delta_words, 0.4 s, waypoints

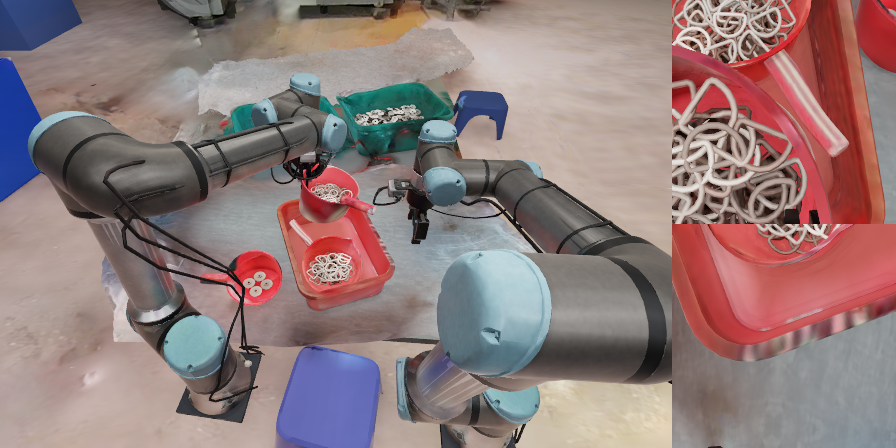R 218 672 640, 0 100 1, 4 -1 100, 88. L -96 637 804, -8 100 -1, -99 -8 -13, 8. Camera 1024, 0 71 70, 100 0 0

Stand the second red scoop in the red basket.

R right 0 L left 2 down 76 tipaway 0 close 8
